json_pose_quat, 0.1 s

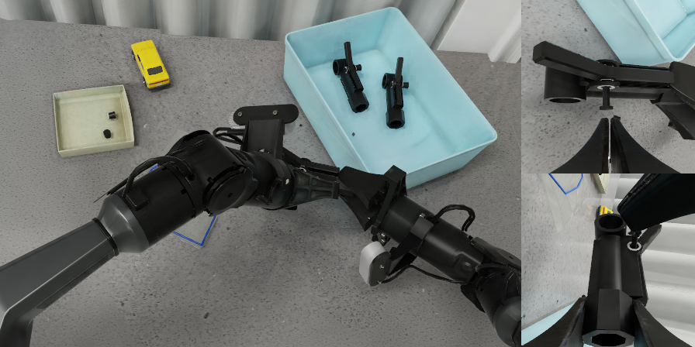R 329 -196 129, 71 67 -23, 15 18 97, 30. L 312 -116 144, 34 -53 -78, -29 -84 45, 0. Camera 0 -3 714, 50 -10 -86, -2 -99 11
{"right": {"position": [0.329, -0.196, 0.129], "rotation": [0.253, 0.299, 0.724, 0.568], "gripper": 0.030}, "left": {"position": [0.312, -0.116, 0.144], "rotation": [0.264, 0.937, -0.097, 0.206], "gripper": 0.000}}

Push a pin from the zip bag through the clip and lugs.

{"right": {"gripper": 0.000}, "left": {"position": [0.317, -0.117, 0.141], "rotation": [0.264, 0.938, -0.096, 0.204]}}
